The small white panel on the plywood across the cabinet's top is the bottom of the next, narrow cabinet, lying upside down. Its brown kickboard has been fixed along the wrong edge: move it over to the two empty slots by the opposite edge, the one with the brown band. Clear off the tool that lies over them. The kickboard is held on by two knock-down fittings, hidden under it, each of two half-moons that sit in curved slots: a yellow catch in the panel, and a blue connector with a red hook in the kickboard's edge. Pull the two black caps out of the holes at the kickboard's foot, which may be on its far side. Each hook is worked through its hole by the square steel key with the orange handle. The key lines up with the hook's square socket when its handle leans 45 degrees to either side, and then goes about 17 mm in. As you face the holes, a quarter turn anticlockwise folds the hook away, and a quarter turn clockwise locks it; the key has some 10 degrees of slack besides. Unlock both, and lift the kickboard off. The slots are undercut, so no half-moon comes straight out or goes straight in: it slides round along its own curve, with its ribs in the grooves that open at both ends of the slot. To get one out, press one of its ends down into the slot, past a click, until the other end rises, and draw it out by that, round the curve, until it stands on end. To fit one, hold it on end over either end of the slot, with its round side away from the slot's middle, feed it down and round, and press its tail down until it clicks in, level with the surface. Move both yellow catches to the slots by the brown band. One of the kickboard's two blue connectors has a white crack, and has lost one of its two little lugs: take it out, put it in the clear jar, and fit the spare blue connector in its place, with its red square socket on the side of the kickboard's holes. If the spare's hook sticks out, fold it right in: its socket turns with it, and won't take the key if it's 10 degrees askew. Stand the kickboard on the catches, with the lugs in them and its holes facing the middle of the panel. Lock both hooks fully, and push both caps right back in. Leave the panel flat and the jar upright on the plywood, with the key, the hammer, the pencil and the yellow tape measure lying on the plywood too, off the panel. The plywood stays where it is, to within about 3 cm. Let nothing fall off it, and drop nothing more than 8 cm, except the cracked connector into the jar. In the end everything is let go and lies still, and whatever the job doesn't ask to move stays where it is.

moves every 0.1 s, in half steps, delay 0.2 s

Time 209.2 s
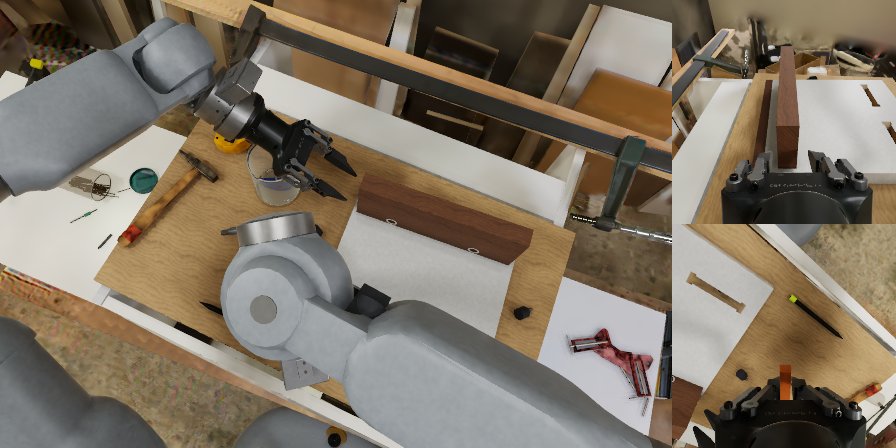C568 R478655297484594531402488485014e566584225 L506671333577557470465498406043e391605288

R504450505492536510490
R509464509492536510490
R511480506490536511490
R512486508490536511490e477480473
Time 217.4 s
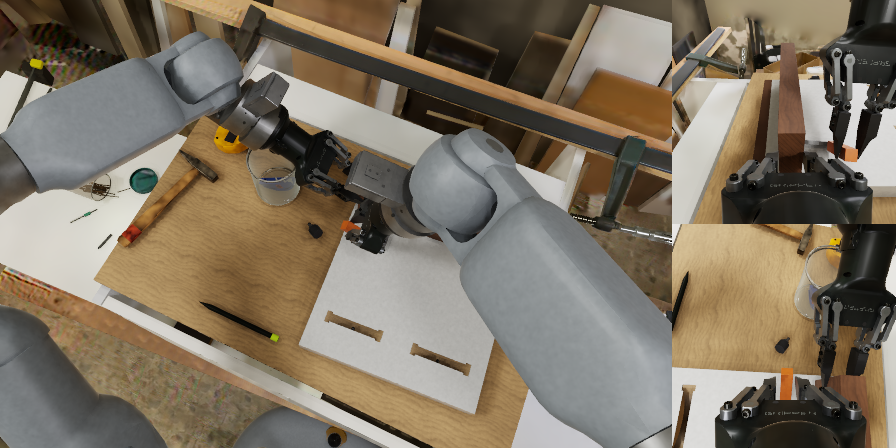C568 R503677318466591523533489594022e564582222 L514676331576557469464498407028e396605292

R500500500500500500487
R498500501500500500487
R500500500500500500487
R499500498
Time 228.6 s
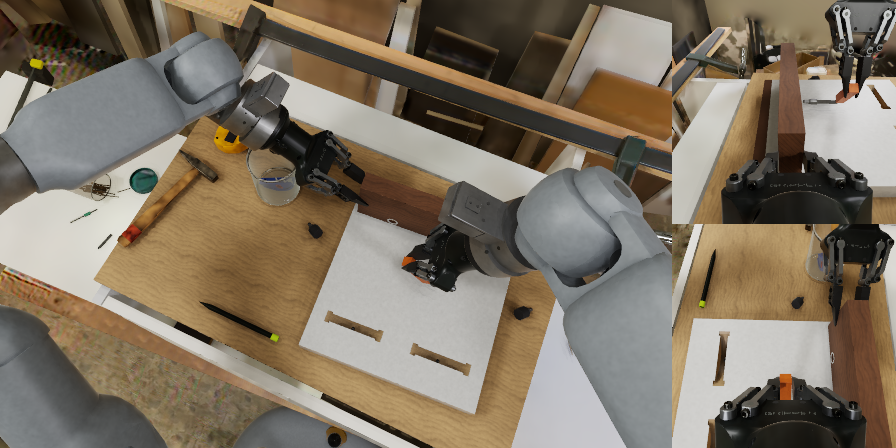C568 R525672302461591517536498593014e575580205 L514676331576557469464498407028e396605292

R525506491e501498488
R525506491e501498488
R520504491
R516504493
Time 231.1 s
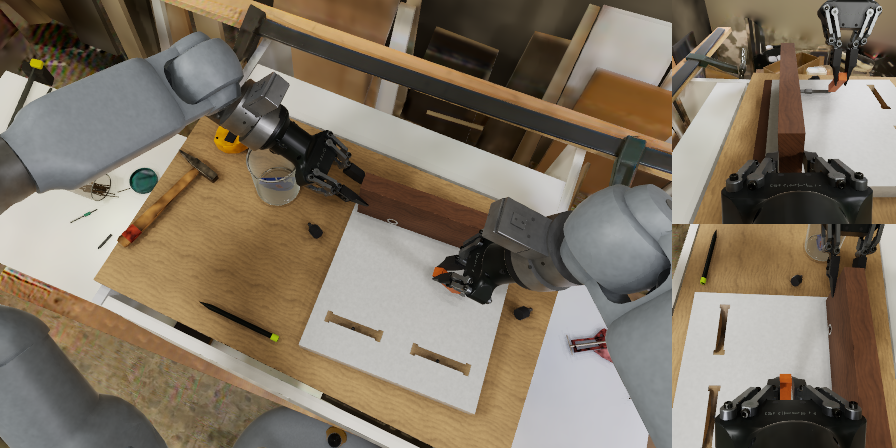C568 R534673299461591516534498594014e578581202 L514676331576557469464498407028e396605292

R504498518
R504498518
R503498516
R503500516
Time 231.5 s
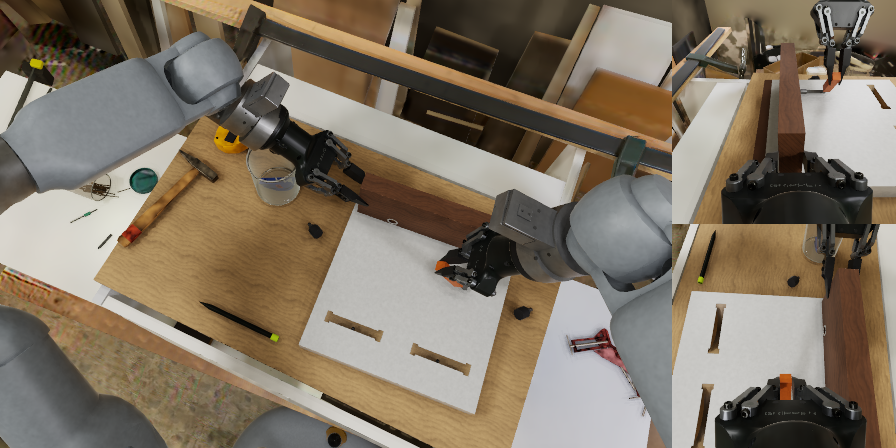C568 R535673302460590516534498594014e579582204 L514676331576557469464498407028e396605292

R502500514
R502500514
R502500510
R501500508
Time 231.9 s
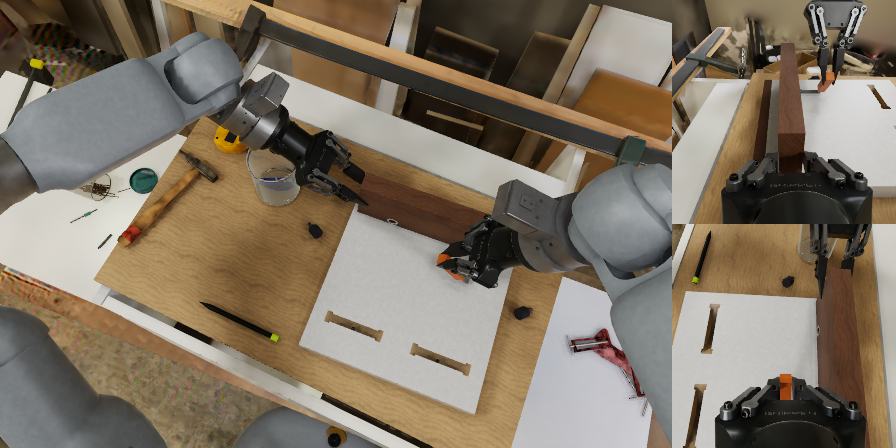C568 R536673304460590516534498594014e578583206 L514676331576557469464498407028e396605292

R501500506
R500502504
hold
hold
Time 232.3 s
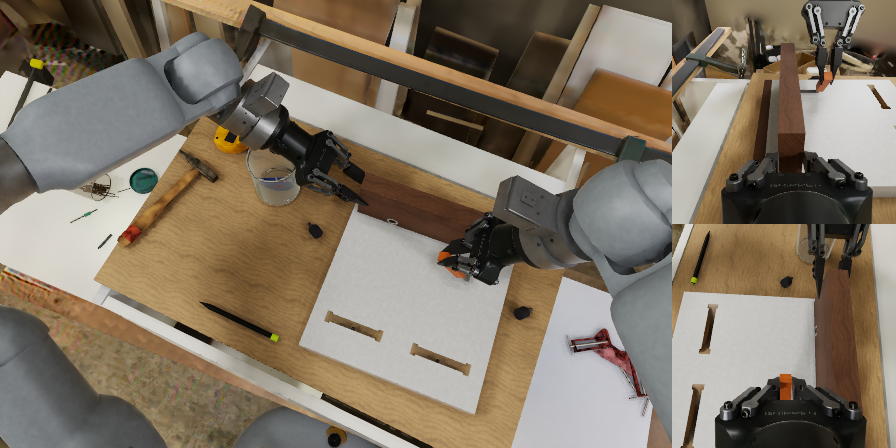C568 R536673305460590516534498594014e579583206 L514676331576557469464498407028e396605292

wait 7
R511490495506500513490
R525480491511502526490
R537478485514504535490
R544480485514504535490
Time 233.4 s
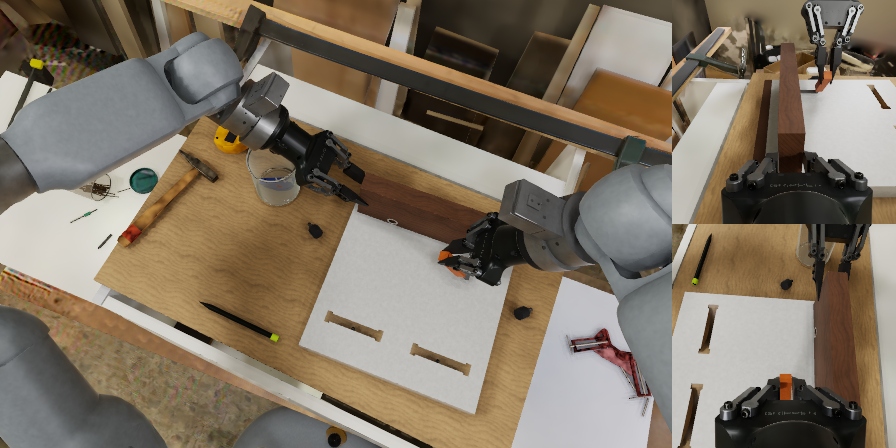C568 R537671304453586520533497594014e584586203 L514676331576557469464498407028e396605292

R548486485511504534490
R550490484511504534490
R550498484511506534490
R552506483511506534490
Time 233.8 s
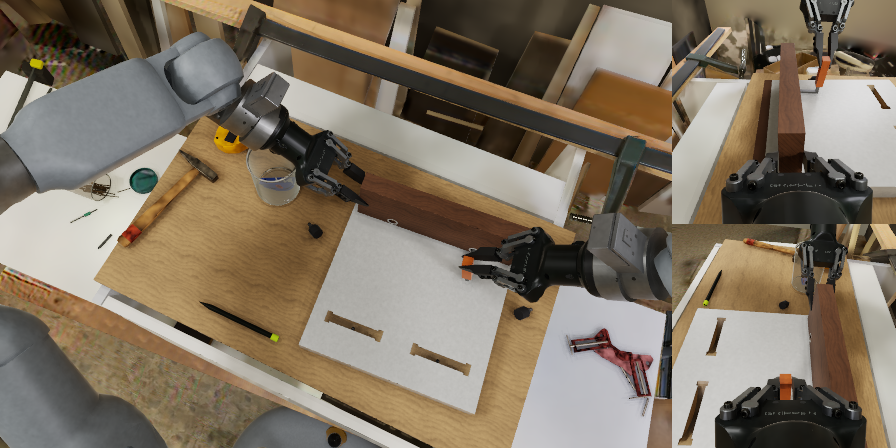C568 R544668302433569527534496594014e598596193 L514676331576557469464498407028e396605292

R550514484511504534490
R550520484509504535490
R546524486508504533490
R541528488506504528490
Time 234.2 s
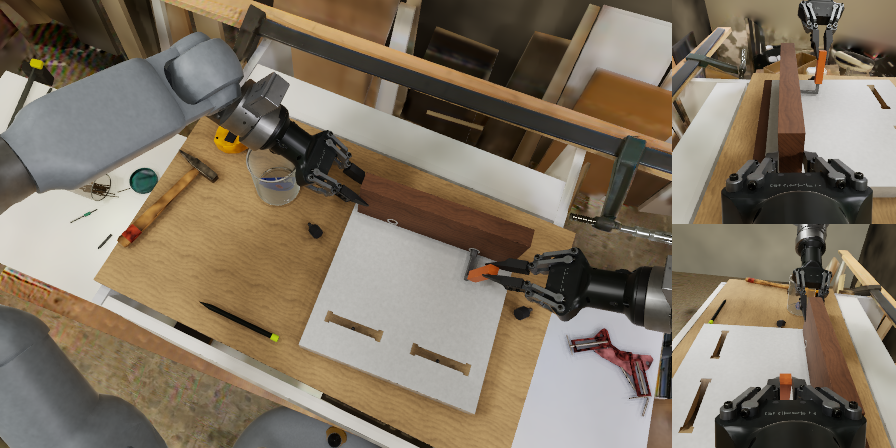C568 R552668299419548534537496593014e609609186 L514676331576557469464498407028e396605292

R532524492501504517490
R526524495502504514490
R522524495502502514490
R522524495502502514490
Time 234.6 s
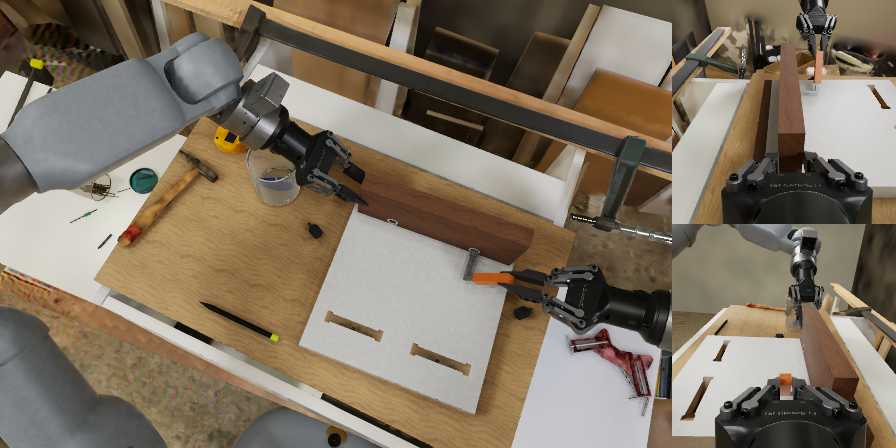C568 R556671297413533537538497593014e614618184 L514676331576557469464498407028e396605292

R516520497499502507490
R516520497498502505490
R514522498500502509490
R516524497500504511490
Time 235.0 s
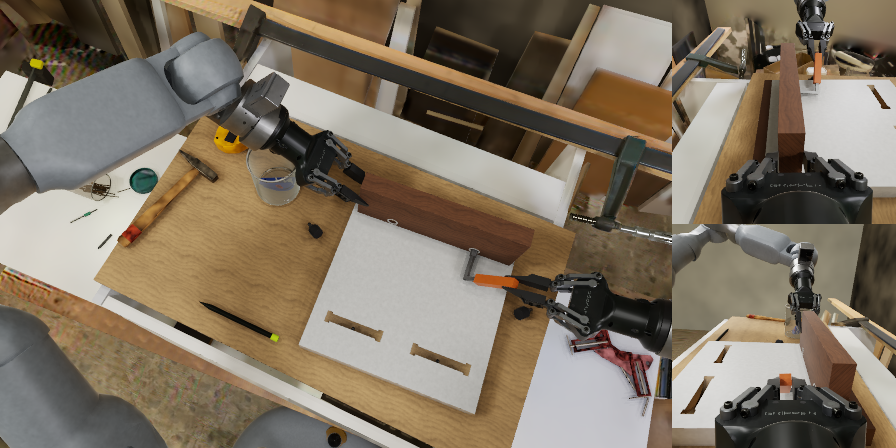C568 R558672296411525537538498593014e616623184 L514676331576557469464498407028e396605292

R516526497500504511490
R513520499
R511516500
R506512499
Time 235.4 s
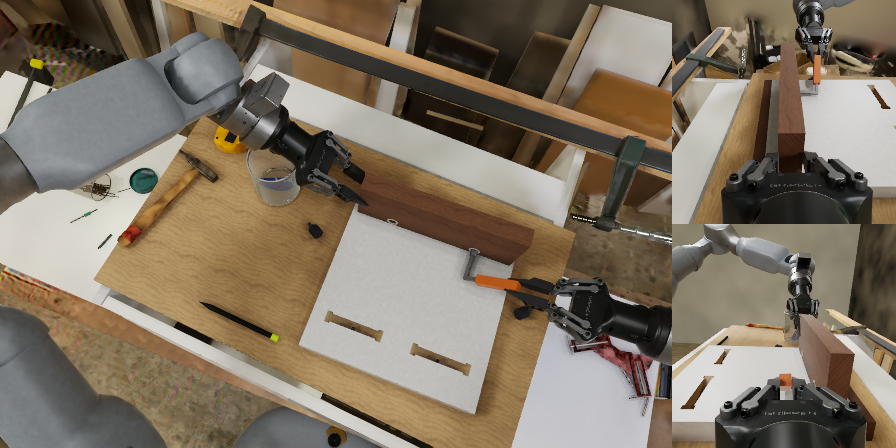C568 R560674296409517538539499592014e617626185 L514676331576557469464498407028e396605292

R506512499
R506510499
R506510499
R506510499
R506510499
R506512499
R506512499
R506510499
R506510499
R506510499
R506510499
R498500501493502494504
R491490500490504492500
R491492495491502491500
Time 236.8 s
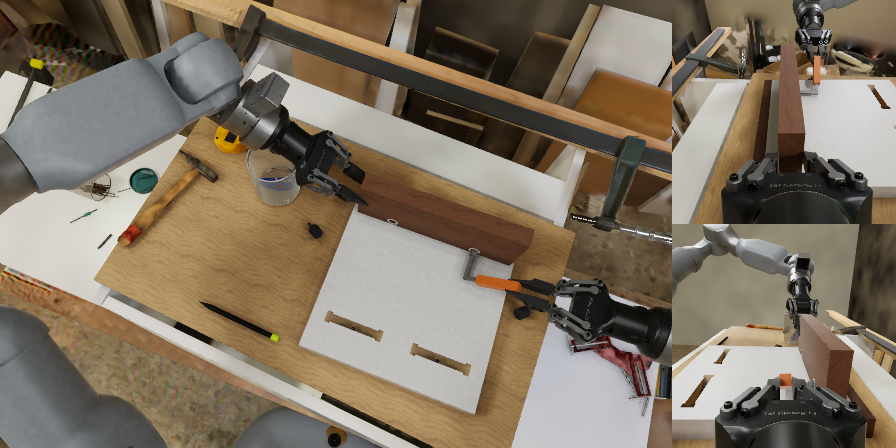C568 R560674296410519539539500592014e617625184 L514676331576557469464498407028e396605292

R490494487496500491500
R492496486496500491500
R494496487
R500498496
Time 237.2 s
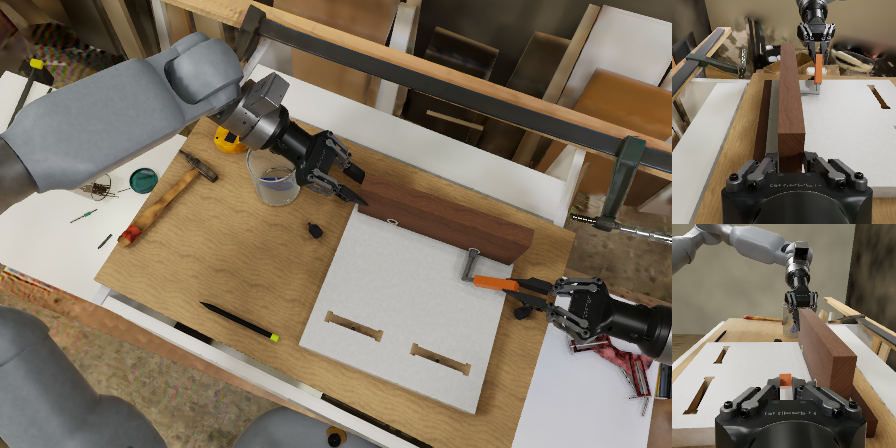C568 R558673295412527538540501592014e616623182 L514676331576557469464498407028e396605292

hold
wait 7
R489488505493498485500
R475478509487496471500
R466474513487494462500
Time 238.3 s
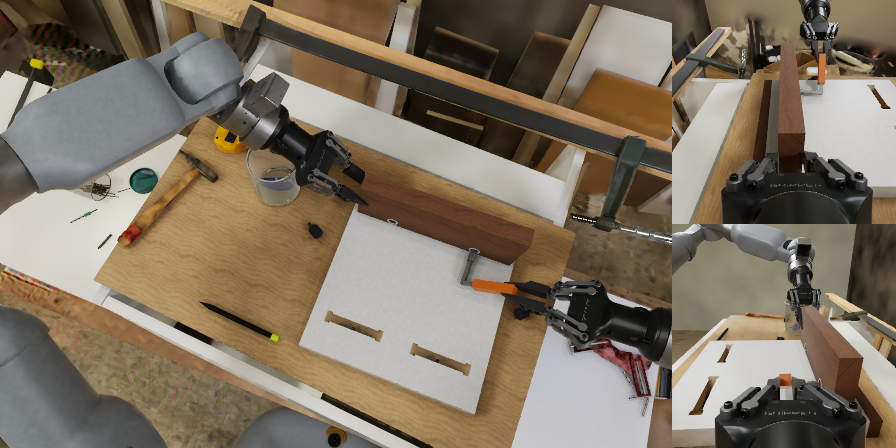C568 R558673294413531538541503591014e614619181 L514676331576557469464498407028e396605292

R465476514490496463500
R460480514490496463500
R457486513488496464500
R455492512488496464500
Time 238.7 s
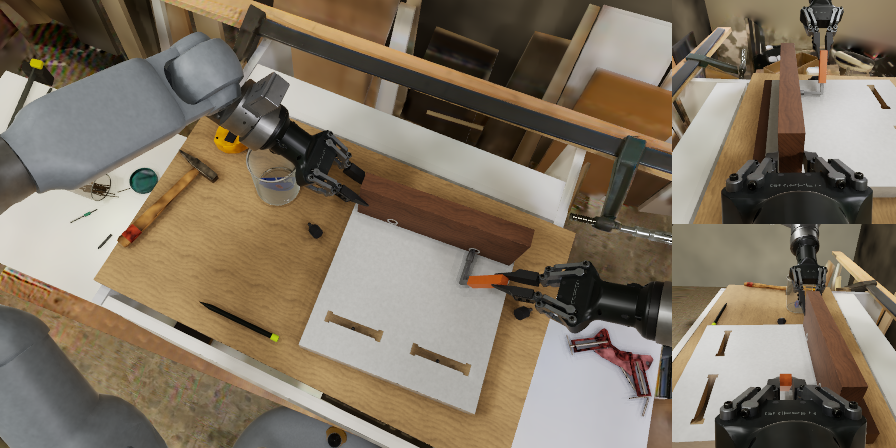C568 R552669297424556532539501592014e607606186 L514676331576557469464498407028e396605292

R455498512487498462500
R455504512485496463500
R457508511485496463500
R461514511485496463500
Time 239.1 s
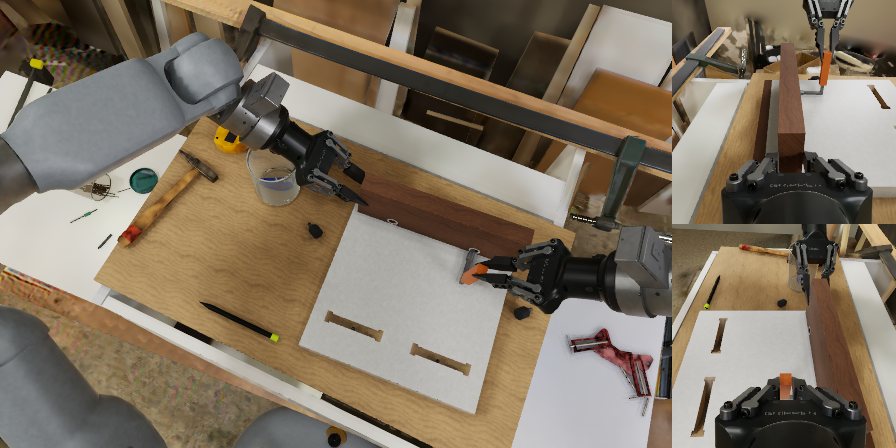C568 R545668300441576526539499592014e594592193 L514676331576557469464498407028e396605292

R463516510487496466500
R475512507493498479500
R480512505492498482500
R480514505492498482500
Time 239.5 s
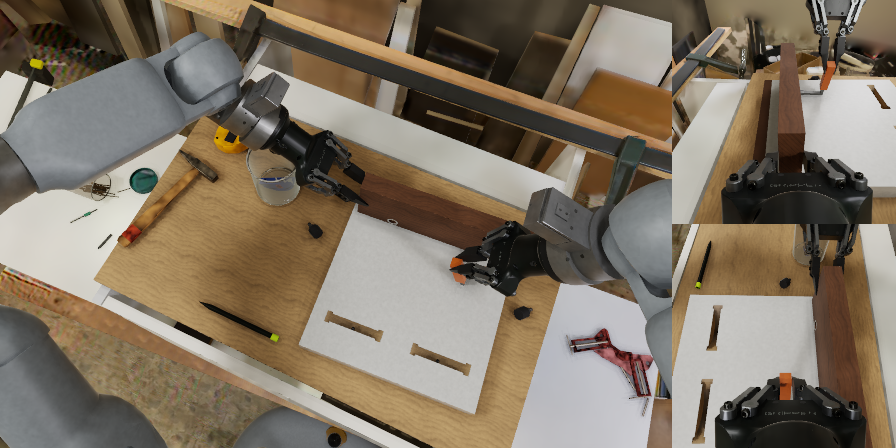C568 R539671302459589518538498593014e581583201 L514676331576557469464498407028e396605292

R478514505494498481500
R487508501495498489500
R489508500496498491500
R488510503495500489500
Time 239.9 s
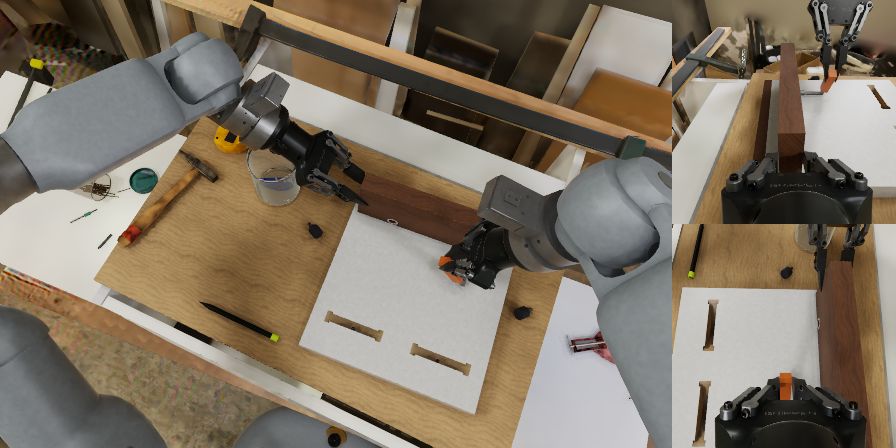C568 R537673303469594514537498593014e573580206 L514676331576557469464498407028e396605292

R486514504494498487500
R486514504494498487500
R488512503495498489500
R492508501498498495500
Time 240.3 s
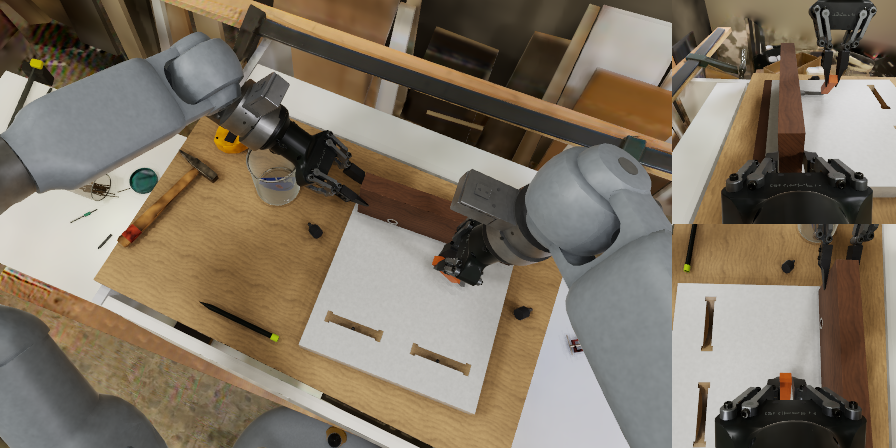C568 R535674303477597511537498593014e568578209 L514676331576557469464498407028e396605292

R496504500
R497502499
R497502499
R497504499
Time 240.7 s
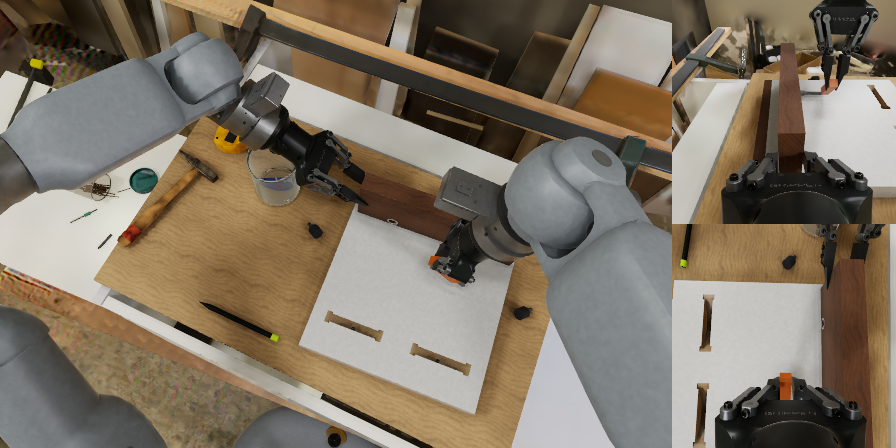C568 R534675303479597510536498593014e565577210 L514676331576557469464498407028e396605292

R497502499
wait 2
R493498484
R486496469
R482474469499492498500
R482452480501486497500
R478456495505474496500
R474474501504466494500
